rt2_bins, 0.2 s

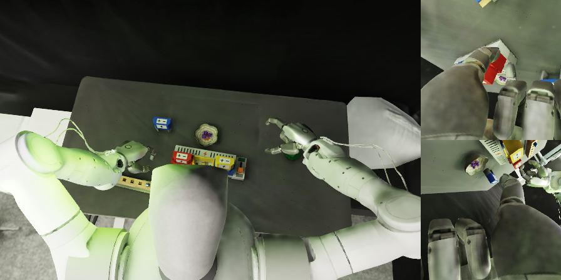R 423 -263 189, 13 62 -78, -99 9 -9, 87, tips -63 -39 201, -64 -143 200, -29 -73 101, -9 -77 96, 10 -85 87. L 351 179 101, -7 -28 -96, 99 -15 -2, 21, tips -44 81 194, -44 111 194, -23 80 98, -2 81 92, 15 86 84. Camera 33 -36 1199, 35 -1 -94, 1 -100 1

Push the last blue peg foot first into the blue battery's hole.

0 128 128 128 128 128 128 11 128 128 128 128 128 128 128 128 128 128 128 128 128 128 128 90 132 126 122 130 126 194 128 128 128 128 128 128 128 128 128 128 128 128 128 128 128
